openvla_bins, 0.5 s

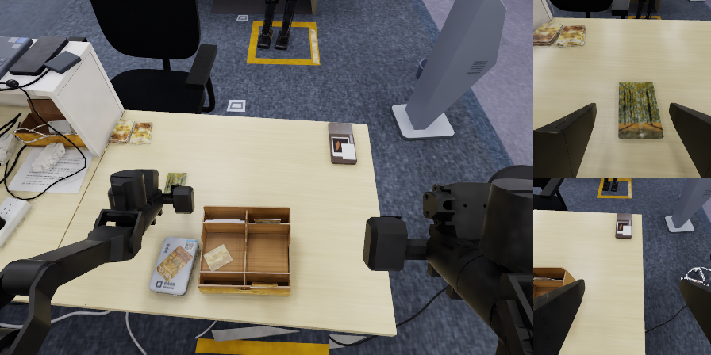R 214 63 433, 2 -25 97, 100 1 -2, 86. L -260 24 765, 1 -38 92, 100 2 -1, 67. Camera 696, 0 -57 -82

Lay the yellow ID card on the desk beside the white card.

128 128 128 128 128 128 254 125 125 122 128 128 127 198
